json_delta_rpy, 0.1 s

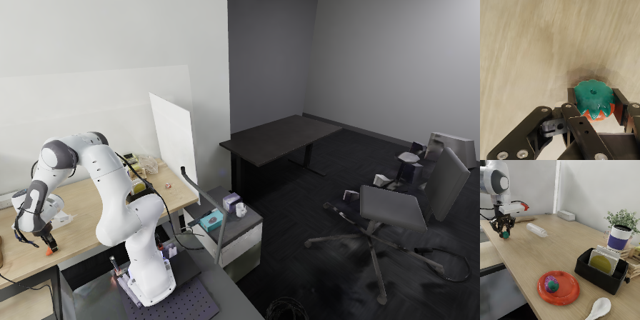R 437 331 27, 0 0 -100, -96 -29 0, 41. Camera -762 91 958, 68 -56 -48, -64 -77 0

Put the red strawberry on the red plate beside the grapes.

{"arm": {"position": {"x": -1.2, "y": -2.7, "z": 4.0}, "rotation": {"roll": -0.3, "pitch": 0.2, "yaw": 0.0}, "grip": 0.01}}
